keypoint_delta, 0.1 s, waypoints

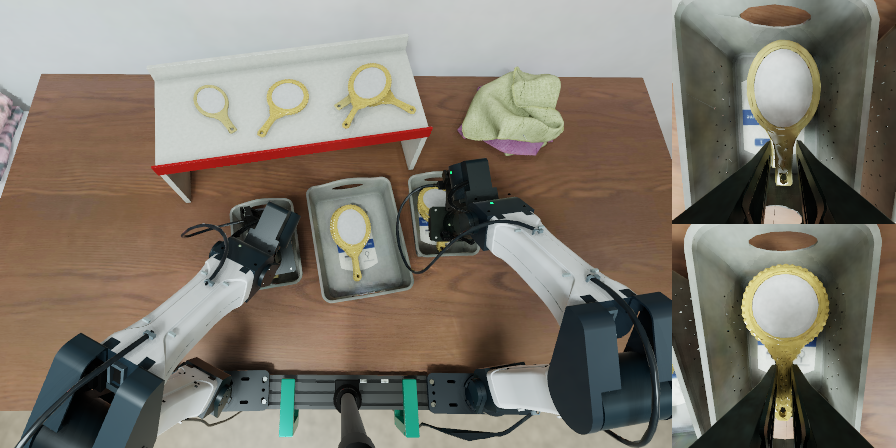R 238 738 261, -1 95 30, 100 0 1, 17. L -125 747 196, -5 94 33, 98 -1 19, 27. Camera 792, 1 94 34, 100 -1 0

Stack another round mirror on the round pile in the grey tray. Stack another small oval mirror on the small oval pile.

R500518493506503488497503488 L498510493516503498470499489
